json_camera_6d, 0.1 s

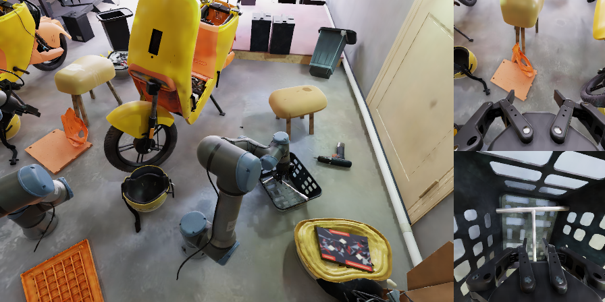R 312 160 1396, 19 72 67, 86 -45 25, 36. L -959 -177 1244, 5 24 97, 100 6 -7, 88. Camera 1210, 0 -67 -74
{"right": {"position": [0.312, 0.160, 1.396], "rotation": [-0.480, -0.529, 0.700, 0.857, -0.453, 0.245], "gripper": 0.036}, "left": {"position": [-0.959, -0.177, 1.244], "rotation": [0.078, -0.970, 0.232, 0.996, 0.063, -0.069], "gripper": 0.088}}

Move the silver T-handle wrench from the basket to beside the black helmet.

{"right": {"position": [0.315, 0.171, 1.406], "rotation": [-0.480, -0.527, 0.701, 0.857, -0.453, 0.246], "gripper": 0.032}, "left": {"position": [-0.959, -0.177, 1.244], "rotation": [0.078, -0.970, 0.232, 0.996, 0.063, -0.069], "gripper": 0.088}}
